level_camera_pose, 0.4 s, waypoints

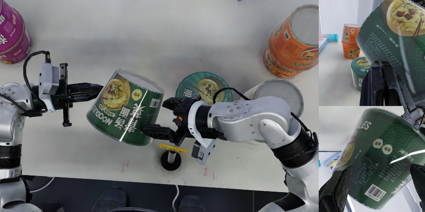R -6 710 175, -78 60 19, -51 -42 -75, 68. L -116 736 236, 99 -3 11, 11 -16 -98, 0. Camera 993, 0 96 27, 100 0 0
R498677294422560519449458425068 L471684309599497511511484402000

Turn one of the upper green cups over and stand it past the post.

R491674290407536506465417457067 L464681298599485506497449414000
